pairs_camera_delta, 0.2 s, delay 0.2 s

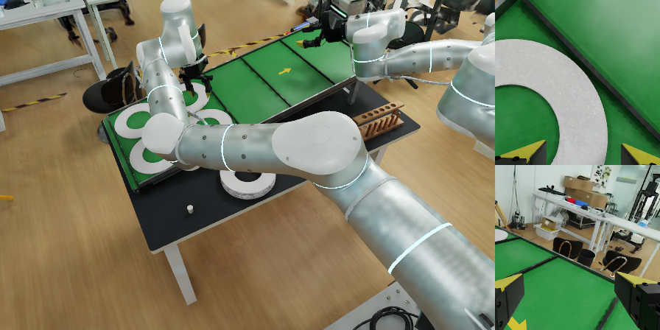R 222 -527 1368, -86 -6 51, 33 -82 47, 85. L -190 -287 1350, 11 60 79, 96 14 -25, 59. Camera 958, -1 -65 -76

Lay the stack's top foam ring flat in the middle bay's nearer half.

L: position x=+5 y=+53 z=-41 rotation rx=+0.6 ry=-3.3 rz=+3.4 grip=-1
